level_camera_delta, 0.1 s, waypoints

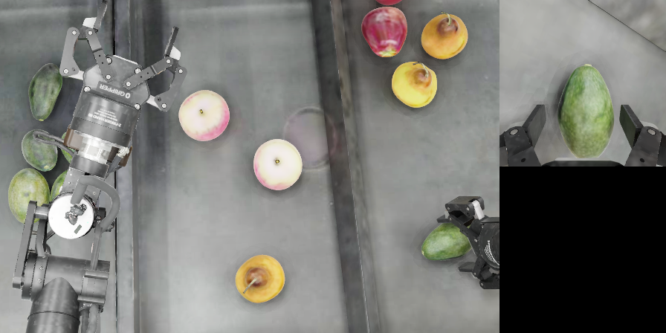R 325 1241 240, -35 92 18, -42 -33 85, 82. L -134 879 457, 32 -24 92, -93 -27 25, 87. Camera 1274, 0 96 28, 100 0 0

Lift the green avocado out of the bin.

R497506502500501501499
